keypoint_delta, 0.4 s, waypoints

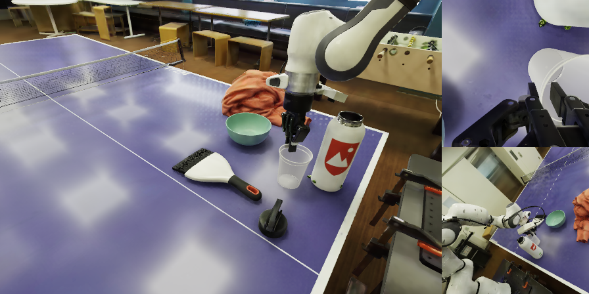R 217 400 572, 2 99 -14, 14 -14 -98, 21. Camera 506, 1 58 81, 100 -2 0

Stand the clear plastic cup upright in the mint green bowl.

R500503500501500494500501503
